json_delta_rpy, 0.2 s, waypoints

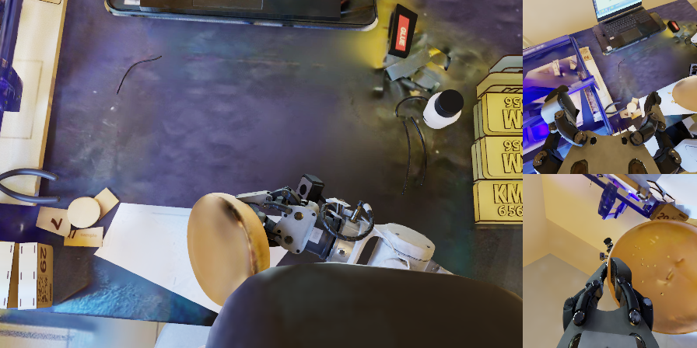R 297 81 153, 31 95 2, -85 28 -45, 5. L 358 440 311, 77 -32 -56, -40 -92 -2, 120. Camera 176 38 991, 19 2 -98, 8 -100 0

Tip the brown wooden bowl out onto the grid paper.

{"right": {"position": {"x": -0.3, "y": -5.8, "z": 0.0}, "rotation": {"roll": 0.1, "pitch": 0.8, "yaw": 0.0}, "grip": 0.00}}
